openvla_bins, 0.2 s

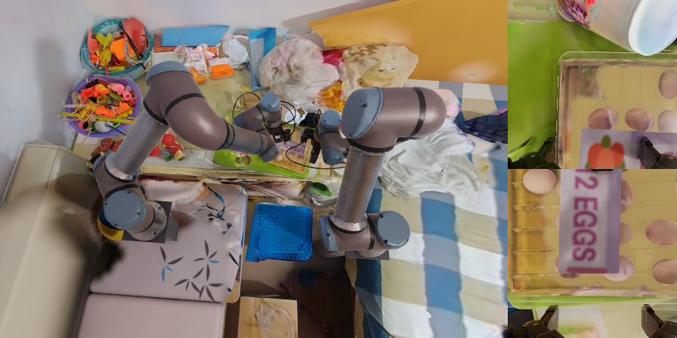R 283 -75 1336, 0 36 93, 33 -88 34, 88. L 105 -135 1345, 14 40 91, 95 20 -24, 88. Camera 1295, 1 -34 -94

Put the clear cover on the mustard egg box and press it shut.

128 128 129 128 128 128 255 128 128 129 128 128 128 255
